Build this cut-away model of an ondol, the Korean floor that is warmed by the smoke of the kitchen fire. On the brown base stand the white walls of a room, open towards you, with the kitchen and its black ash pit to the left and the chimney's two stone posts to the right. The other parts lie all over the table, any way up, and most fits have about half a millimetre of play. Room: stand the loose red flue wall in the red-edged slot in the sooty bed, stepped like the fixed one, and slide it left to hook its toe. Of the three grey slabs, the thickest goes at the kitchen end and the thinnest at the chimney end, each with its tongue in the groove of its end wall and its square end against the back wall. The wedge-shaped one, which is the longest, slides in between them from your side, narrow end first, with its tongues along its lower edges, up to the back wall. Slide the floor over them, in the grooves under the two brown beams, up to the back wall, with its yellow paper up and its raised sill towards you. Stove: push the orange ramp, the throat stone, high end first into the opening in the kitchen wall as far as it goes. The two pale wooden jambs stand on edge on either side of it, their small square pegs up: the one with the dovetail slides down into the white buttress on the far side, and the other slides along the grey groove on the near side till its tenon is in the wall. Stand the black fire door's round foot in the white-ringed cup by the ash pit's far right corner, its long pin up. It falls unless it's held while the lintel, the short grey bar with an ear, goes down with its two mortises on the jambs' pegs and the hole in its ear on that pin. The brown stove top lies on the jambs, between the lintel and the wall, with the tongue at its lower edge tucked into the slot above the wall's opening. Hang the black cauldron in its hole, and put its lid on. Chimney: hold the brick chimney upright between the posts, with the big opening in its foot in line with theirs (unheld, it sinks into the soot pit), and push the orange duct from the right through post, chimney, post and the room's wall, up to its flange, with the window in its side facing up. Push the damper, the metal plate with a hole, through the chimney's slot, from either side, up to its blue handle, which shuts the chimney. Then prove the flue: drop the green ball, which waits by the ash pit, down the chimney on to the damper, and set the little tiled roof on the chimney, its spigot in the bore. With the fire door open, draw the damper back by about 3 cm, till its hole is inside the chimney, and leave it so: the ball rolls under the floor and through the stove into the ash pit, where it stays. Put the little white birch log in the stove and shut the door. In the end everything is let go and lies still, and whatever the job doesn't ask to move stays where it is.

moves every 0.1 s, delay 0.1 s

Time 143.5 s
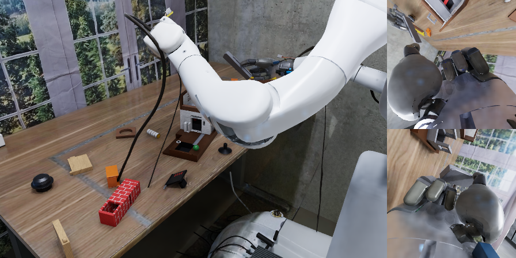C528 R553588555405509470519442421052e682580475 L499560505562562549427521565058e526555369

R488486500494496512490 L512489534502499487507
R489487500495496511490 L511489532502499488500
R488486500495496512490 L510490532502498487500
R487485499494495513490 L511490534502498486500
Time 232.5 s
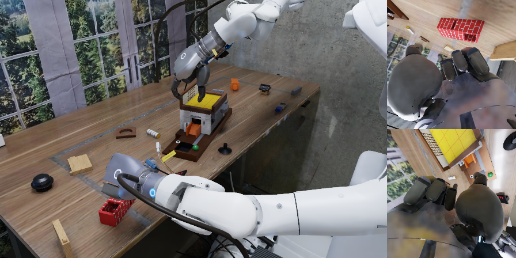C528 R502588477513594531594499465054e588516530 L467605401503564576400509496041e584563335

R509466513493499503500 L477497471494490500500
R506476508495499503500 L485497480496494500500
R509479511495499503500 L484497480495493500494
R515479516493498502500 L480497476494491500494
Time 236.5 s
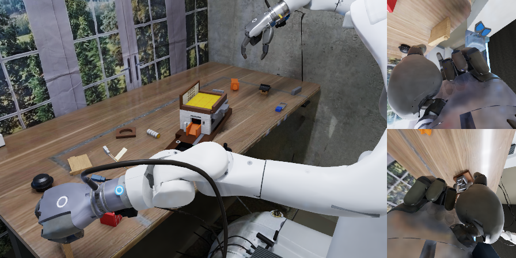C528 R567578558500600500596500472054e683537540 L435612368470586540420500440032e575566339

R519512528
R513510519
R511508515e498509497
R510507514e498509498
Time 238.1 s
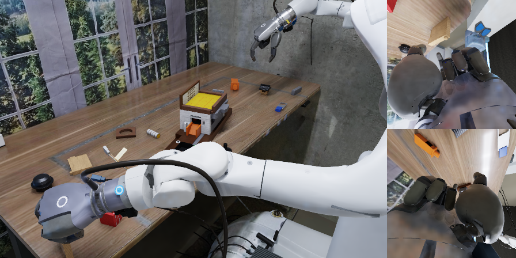C528 R579585574500600500596500471054e682540539 L435612368470586540420500440032e574566339

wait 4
L494508500
L488516501
L487519502499499500500
L489517504
L493514506
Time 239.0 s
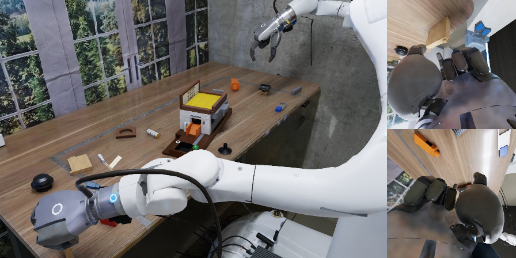C528 R579585574500600500596500471054e682540539 L431618369469587539420499440032e571567342

L495512505
L496511504
L497510504
L498506502500500500468
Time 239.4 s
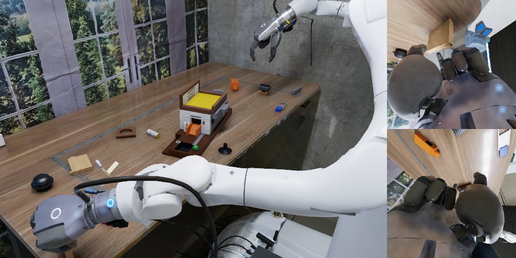C528 R579585574500600500596500471054e682540539 L429622370469587539420498440032e569568344

L499503501500500500468
L500502500500500500492
L501502500501500499491
L501502499501500499491
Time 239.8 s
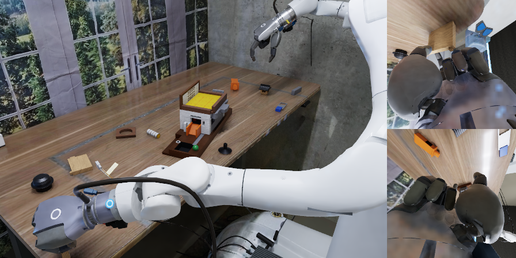C528 R579585574500600500596500471054e682540539 L429622371469587539420498440011e568569344

L501499499
L501496499
L501488498
L501482497
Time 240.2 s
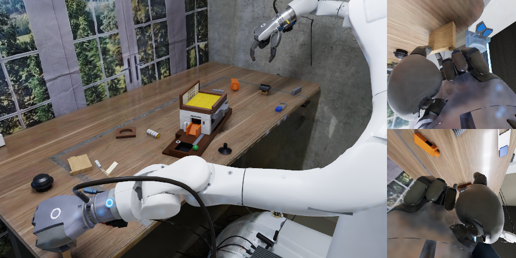C528 R579585574500600500596500471054e682540539 L429621371470587539420499440011e569568343

L501473496
L502467496
L501477497
L500491498
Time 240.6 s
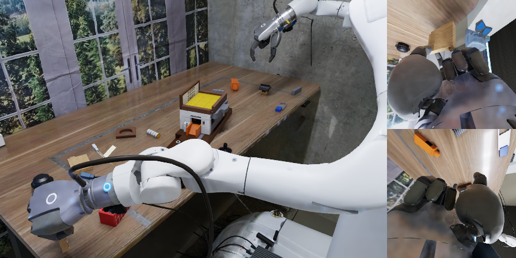C528 R579585574500600500596500471054e682540539 L429610370469587539420499440011e569566341

L502501498
L501501499
hold
hold
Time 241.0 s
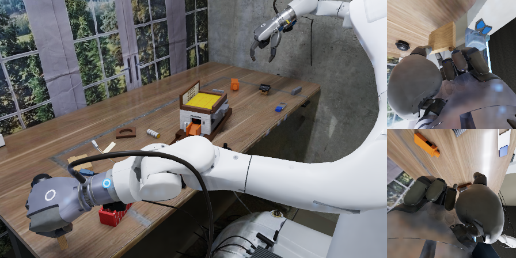C528 R579585574500600500596500471054e682541539 L430610370470587539420499440011e570566340

hold
R491500488499500500500 L506490509500501500491
R482500476498500500500 L511481517500502500491
R478501468497500501500 L513475523500504501491
R486502478 L509484514
R486502478497499500500 L511491517499505501491
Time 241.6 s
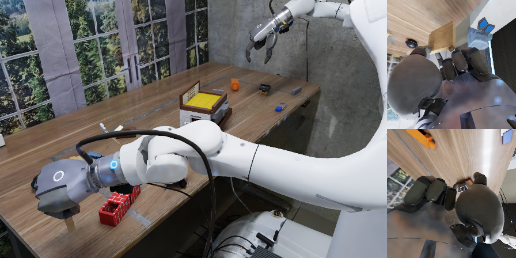C528 R572585565498600497596501471054e682542538 L433603377471587541418499443011e572565339

R482501474497500500500 L516494524499507500491
R478500468496500501500 L519493531500510500491
R486500478497499501500 L513496521500507500491
R485501479497499500505 L513498520500506500491
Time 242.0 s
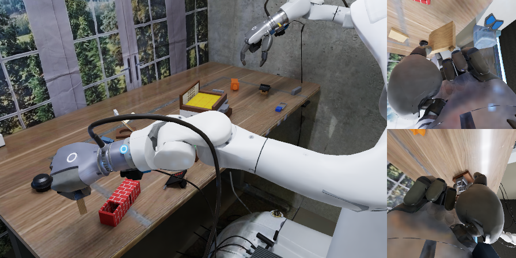C528 R565586556497600493596500471054e681545538 L439600387475587543412498452011e574564337

R480500475496500501505 L516497526500507500491
R478500467496500501500 L520497533500509500491
R485500477497500501500 L514499522500506500491
R485500478497499501500 L514500521499506500491
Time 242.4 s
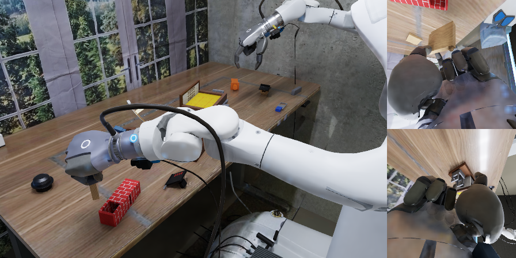C528 R558586546496599488596500470058e678547538 L445598396479586546408498460011e576564337

R481500475496500501500 L517500527499507500491
R478499469496500501500 L520499534500509500491
R485499479 L514499523500507500491
R485500479497500501506 L514500522500506500491
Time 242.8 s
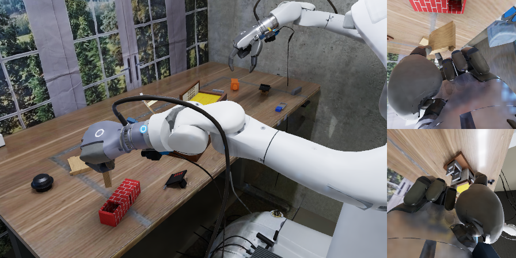C528 R551586537495598483595500470058e674551538 L451598406483586547405498469011e576563336

R481501475496500501506 L517500527499507500491
R478500468496499501500 L520500534499509500491
R485499478 L514500523500506501491
R485499478497500501500 L514500523500506501491
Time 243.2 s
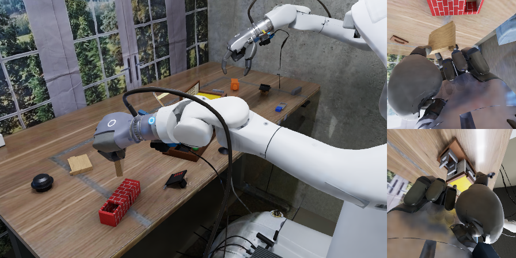C528 R543586528493598479595500470063e669555537 L457597417487587548402497478011e576563336

R481500475496501501500 L516500527500507500491
R479500468496500501500 L520499534500508500491
R486500478 L513499523500505501491
R486500477497499500505 L513499524500506500491
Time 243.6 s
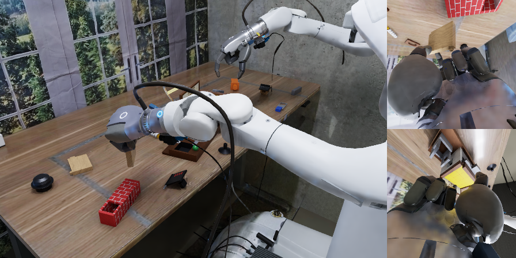C528 R536586519492596475595500469063e664559536 L463597426491587549401497486011e575563337

R481500475496500500505 L515499528500507500491
R478500468496499501500e480509497 L519497535500509501491
R486499478e487504499 L513499524500506501491
R486499478497500501500 L513499524500506501491
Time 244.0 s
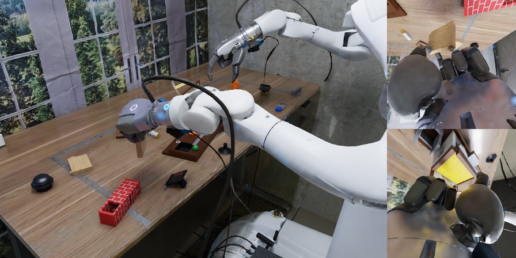C528 R529587510491595471595499469067e657563534 L469597437495587550400497495011e573564338

R481500475496501501500 L515500528500507501491
R478500468496500501500 L519499535500508500491
R485499478 L513499524500505500491
R486500479 L513498524500506501491
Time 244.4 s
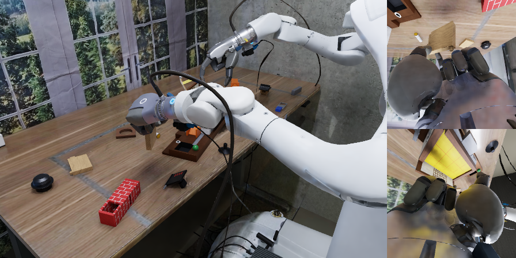C528 R522586500490594467595499469067e650567532 L475597447499587550400497504011e570565339

R481501476499500500500 L515500528500507501491
R479500467 L519500535501508500491
R486500478 L513500524500506500491
R495500490 L513500524500506501491
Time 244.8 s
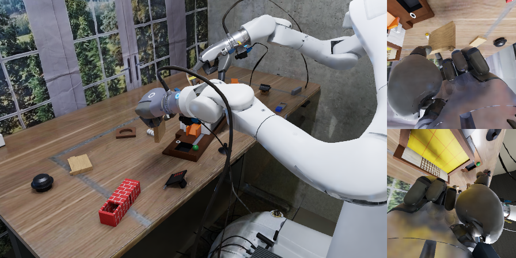C528 R515586491489593466595500469067e643569529 L481598457504587550401497512011e567566342

L515501529500507501491
L519502534500508500491
L512501523500505500491
L512503523500505500491
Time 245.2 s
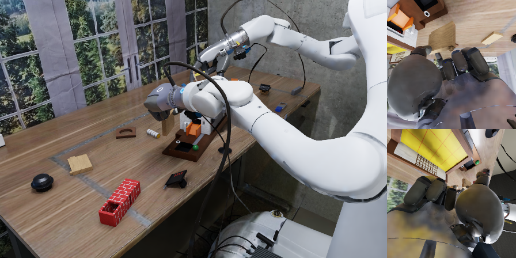C528 R514587491489593466595499469067e642569529 L487598467507587550402496521011e563568346

L514506527500507500491
L516506529500507500491
L511504522500505501491
L509505518
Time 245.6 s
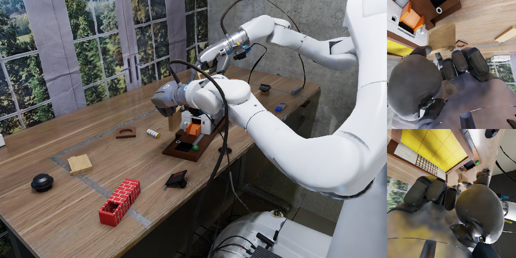C528 R515587491489593466595499469067e642569529 L492600477511587549404496529011e560570350

L507507515
L506507514
L505506511
L503504509
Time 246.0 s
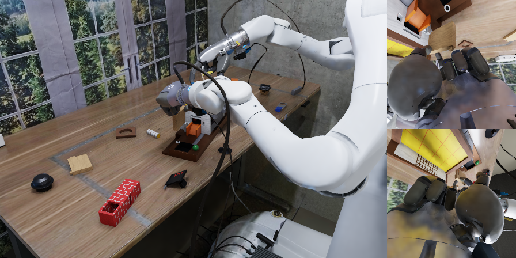C528 R515587491489593466595499469067e642569529 L495603482511587548405496530011e560571353

L503504508
L502503507
L503504507
L502504507
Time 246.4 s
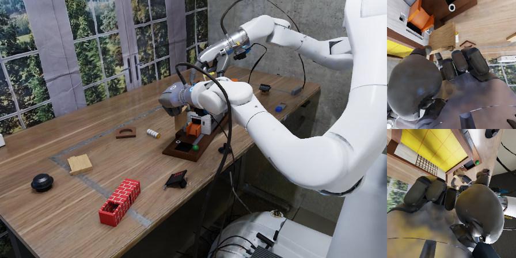C528 R515587491489593466595499469067e642569529 L496604484511587549405496530011e560573355

L502502505
L500500503
hold
hold
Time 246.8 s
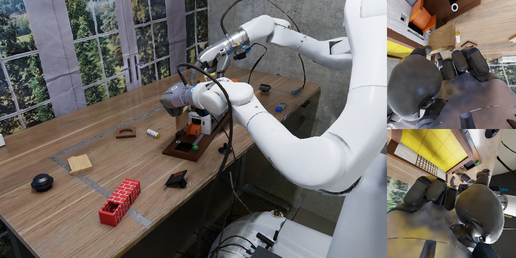C528 R515587491489593466595499469067e642569529 L496605485511587549405496530011e559573356

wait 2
L501502502500501500491
L503502504500502499491
L503503504
L502504502
L501503501
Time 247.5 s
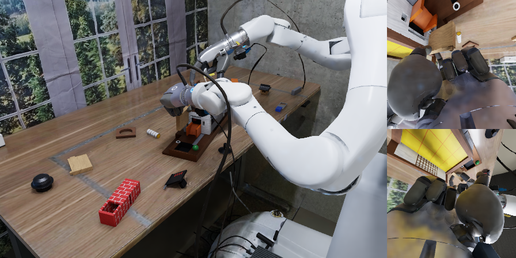C528 R515587491489593466595499469067e642569529 L497606486512587548405496531011e559573356

hold
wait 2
L501501501
L502501501
L502503501
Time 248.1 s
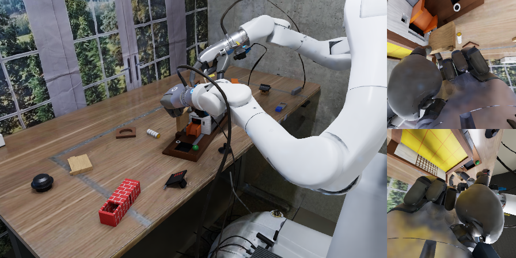C528 R515587491489593466595499469067e642569529 L497606487513587548405497531011e559574357

L501504501
L501505501
L501505501
L502507500
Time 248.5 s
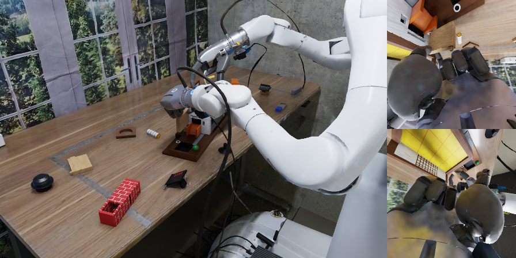C528 R515587491489593466595499469067e642569529 L497607487512586549405496531011e559574357

L503508500
L503507500
L504507499
L504507499
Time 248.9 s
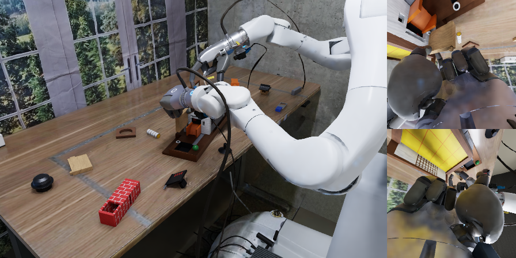C528 R515587491489593466595499469068e642569529 L496607487511586549405495531011e559574357

L504507499
L504507499
L504507499
L504507499
L504507499
L504507499
L504507499
L504507499
L504507499
L504507499
L504506499
L504505499
L504504499
L504503499
L505503499
L505503499
L505504498
L505504498
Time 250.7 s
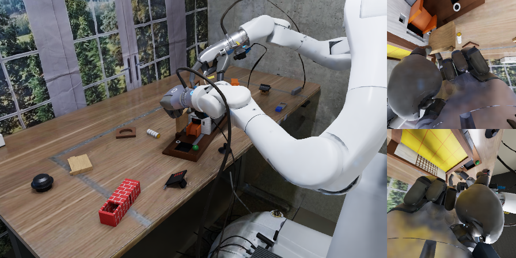C528 R515587491489593466595499469068e642569529 L497607487512586549405496531011e560574357

L505503499
L505503499
L504504499
L504503499
L503502499
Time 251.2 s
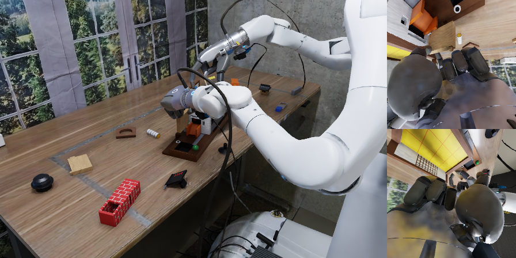C528 R515587491489593466595499469068e642569529 L497607487512586549405496531011e560574357

L503502499
L502501500
L502501500
L502501500
L502501500
L502501500
L502501500
L502501500
L502501500
L502501500
L502501500
L502503500
L502506500
L501508500
L501509500
L501509500
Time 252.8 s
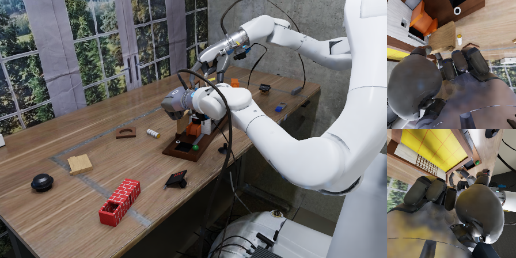C528 R515587491489593466595499469068e642569529 L497609487512587548405496531011e560574357

L501509500
L501506500
L501504500
L501503500
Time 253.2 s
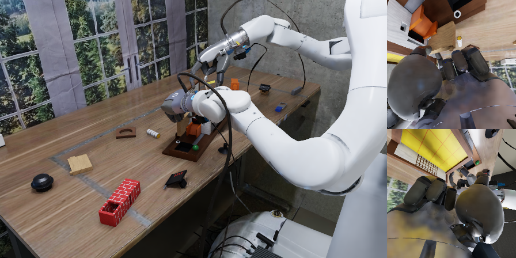C528 R515587491489593466595499469068e642569529 L497611487512587548405496531011e560574357

L501502500
L501502500
L501502500
L501502500
L501502500
L501502500
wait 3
L501503500
L501505500
L501507500
L501507500
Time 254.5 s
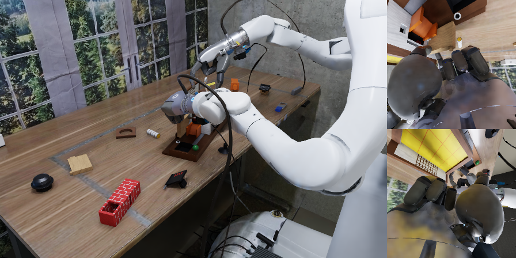C528 R515587491489593466595499469068e642569529 L497612486512587549405496531011e561574357

L501507500
L501507500
L501507500
L501507500
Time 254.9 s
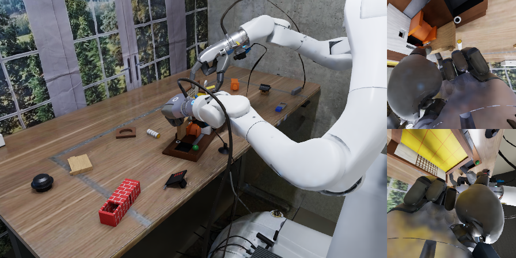C528 R515587491489593466595499469068e642569529 L497615486512586549405496531011e561575357

L501505500
L501502500
L501502500
L501502500
L501502500
L501502500
L501502500
L501502500
L501502500
L501502500
L501502500
L501502500
L501502500
L500502501
L500501501
L500501501500500500521
L500501501500500500521
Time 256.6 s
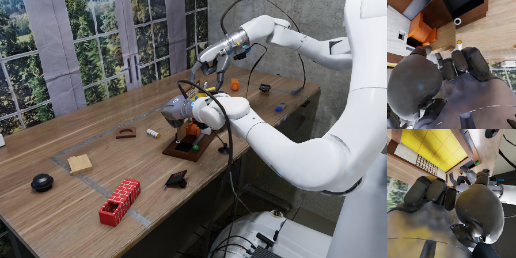C528 R515587491489593466595499469068e642569529 L497615487512586549405496531013e561575357

L500501501500501500513
L495497500
L495497499
L494497499
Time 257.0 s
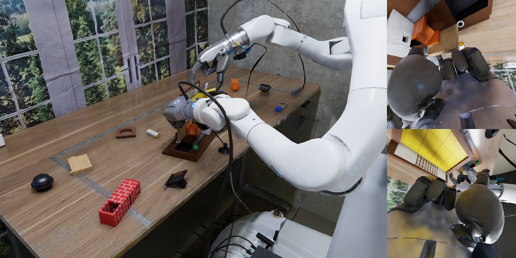C528 R515587491489593466595499469068e642569529 L499616487514586549405497532026e561575357

L494497499
L494497499
L494497499
L494497499
L495497499
L495496499
L496497499
L496497499
L497497500
L497497500
L497497500
L497497500
L497497500
L497497500
L498498500
hold
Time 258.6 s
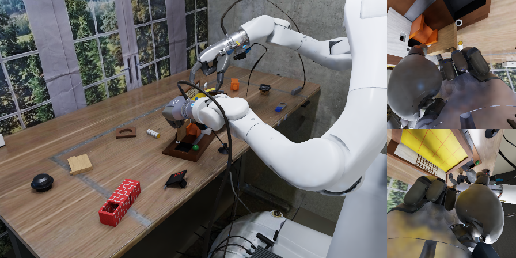C528 R515587491489593466595499469068e643569529 L498616487513586549405496532026e561575357

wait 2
R509500512 L499498499
R519500524501500499500 L499496498
R523501532503500499500 L499496497
R515500521 L501499497
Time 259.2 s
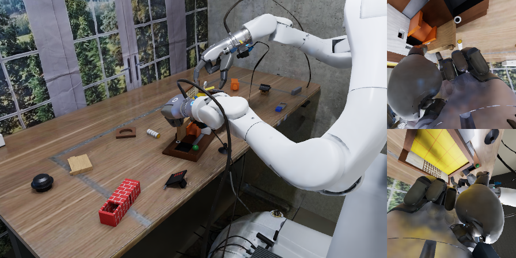C528 R520587498490594467595499469068e647567531 L497614487512586549405495532026e561574357

R515500520502500500500 L501497496
R520500524503500499500 L501495495
R523501531505501499500 L500493494
R516501520503500499500 L500496496
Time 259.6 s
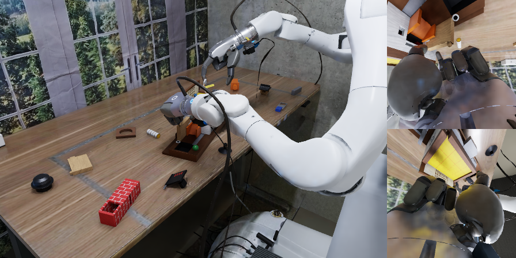C528 R527586507491595471595499469068e655563534 L497612485512586549405496532026e561574356

R516501519502500499500 L500494495
R520500525503499499500 L500491493
R523501532505500499500 L499488491
R515501522503501499500 L500493494
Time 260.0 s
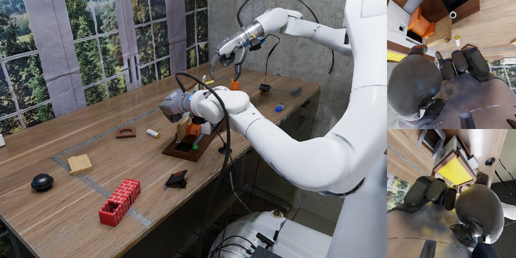C528 R534586516493597476595500470068e662559537 L496608483513586549405496532026e560572354

R515501521503500499500 L492491490499498499500
R520501524503499499500 L486486485498497499500
R523501532504500499500 L479480482498496500500
R516501522503501499500 L487487489
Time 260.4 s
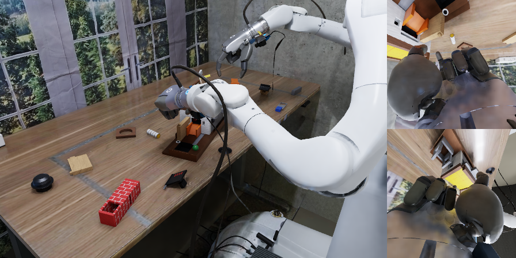C528 R542586525494598480596500471068e668554538 L491603478512587547404497529026e559571352

R516501521503501499500 L483494489497495499507
R520501524503500499500 L477499486495492498507
R523501531504500499500e518480504 L470495485494490500500
R515501521e512485503 L481495492496494500500
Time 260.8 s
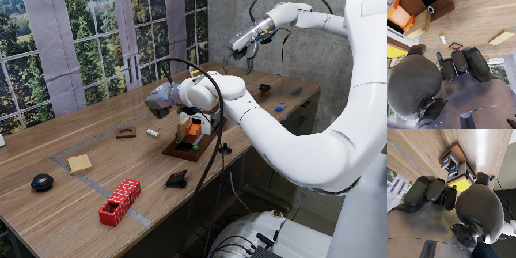C528 R549586535495599484596500471068e674549539 L482601472508590543402500518032e556570353

R516502521503500498500 L482497494497495499510
R521501524503500498500 L476501489495493499510
R523500531504500499500 L468502486493490499505
R515501520 L480501492496494499500
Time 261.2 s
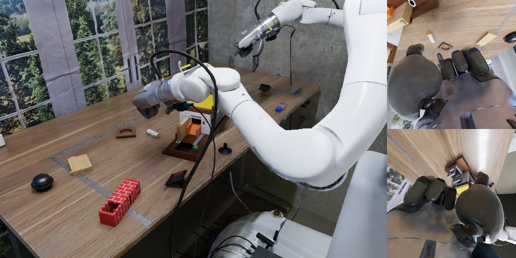C528 R556586544497599489596500471068e678544540 L472601468505593537400502508041e552569356

R516501520502500499500 L480501494497495500510
R520500524503500499500 L474505489495493499510
R523500531504501499500 L468505486493491499505
R516501521 L479502492496494499500
